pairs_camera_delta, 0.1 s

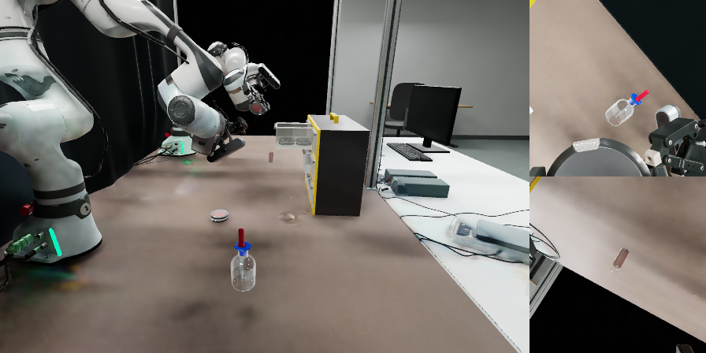R -110 -139 1038, 26 7 96, -87 45 20, 80. L -25 -262 1116, 10 66 -74, -65 -52 -55, 62. Camera 462, 1 -95 -32

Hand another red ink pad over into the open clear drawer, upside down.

R: position x=-7 y=+21 z=-8 rotation rx=-9.1 ry=-0.9 rz=+2.5 grip=-1 | L: position x=+17 y=+0 z=-4 rotation rx=+7.1 ry=+0.1 rz=-2.2 grip=-40
